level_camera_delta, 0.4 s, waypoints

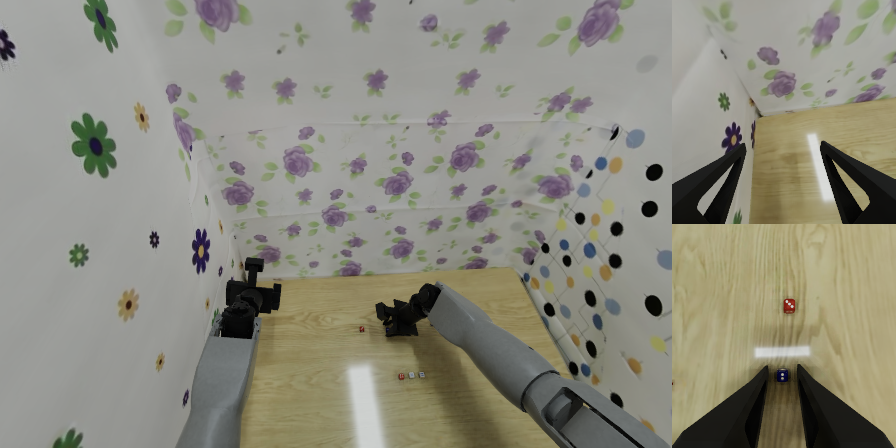R 161 915 413, -50 86 -3, -6 0 100, 34. L -216 722 448, -6 60 79, 99 14 -3, 89. Base. Camera 930, 0 73 69, 100 0 0

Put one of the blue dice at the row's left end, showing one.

R497497501501500500502 B500500500
